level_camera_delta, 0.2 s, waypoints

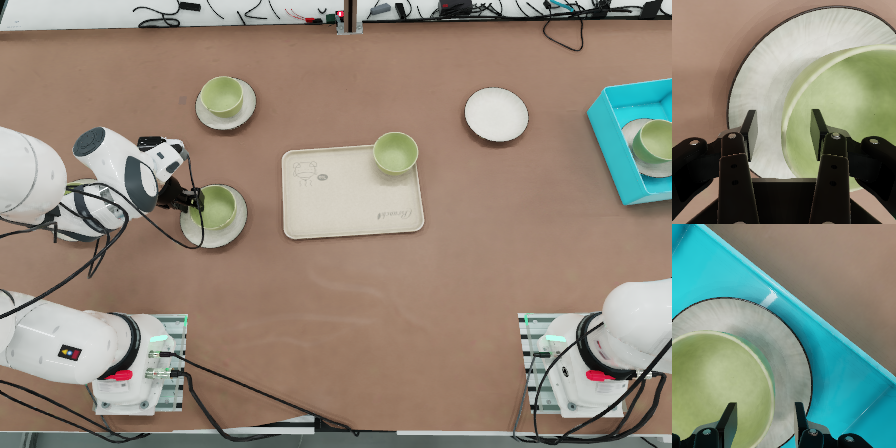R 894 929 514, -13 98 13, 69 19 -70, 45. L -401 978 379, 19 98 0, 98 -19 0, 45. Camera 1038, -2 95 32, 100 2 0

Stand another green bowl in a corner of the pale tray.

R500499500501500500499 L500499500500500500459
